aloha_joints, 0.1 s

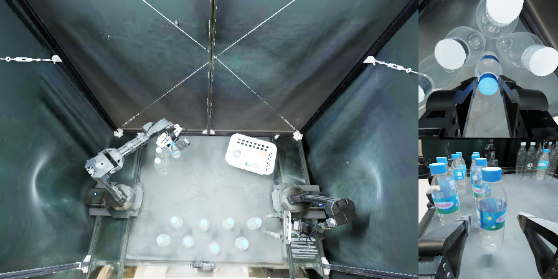R joints 105 15 68 114 -93 -6, -131 -298 120, 15 99 0, 99 -15 2, 62. L joints 46 6 3 0 81 85, 280 208 177, 1 0 -100, 77 -64 1, 28. Camera -230 13 1252, 45 -1 -90, 1 -100 2
[0.802, 0.099, 0.053, 0.001, 1.415, 1.485, 0.44, 1.824, 0.266, 1.194, 1.993, -1.626, -0.105, 0.99]

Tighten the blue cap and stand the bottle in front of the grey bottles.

[0.804, 0.109, 0.055, 0.001, 1.416, 1.485, 0.25, 1.823, 0.311, 1.185, 1.991, -1.609, -0.073, 1.00]
